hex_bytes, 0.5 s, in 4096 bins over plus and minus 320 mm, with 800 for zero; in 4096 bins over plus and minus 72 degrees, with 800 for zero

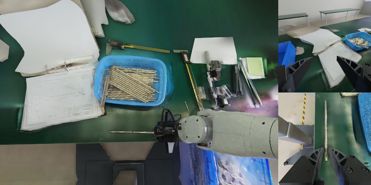R 79 755 34, -48 88 0, 1 0 100, 16. L -492 541 112, 29 57 77, 93 4 -38, 80. Camera 769, 0 96 26, 100 0 0

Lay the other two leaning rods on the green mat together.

87A80874E7DD7E287ACA1800800800800800800000
